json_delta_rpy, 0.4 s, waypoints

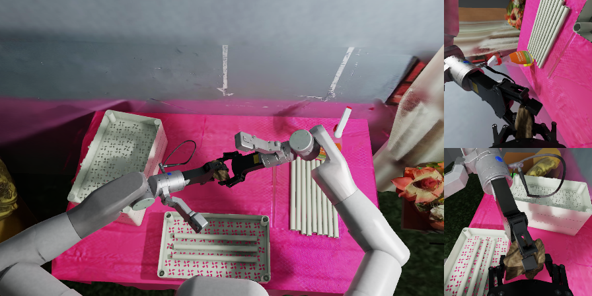R 457 23 262, -11 85 -51, 99 13 0, 66. L 457 28 269, 44 -80 -40, -19 36 -91, 18. Camera 62 1 1177, 46 3 -89, 5 -100 0

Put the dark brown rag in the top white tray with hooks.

{"right": {"position": {"x": -0.6, "y": -7.5, "z": 10.3}, "rotation": {"roll": 0.5, "pitch": 0.0, "yaw": 0.2}, "grip": 1.00}, "left": {"position": {"x": -0.1, "y": 0.6, "z": -4.0}, "rotation": {"roll": 0.5, "pitch": 0.4, "yaw": 0.1}, "grip": 0.00}}
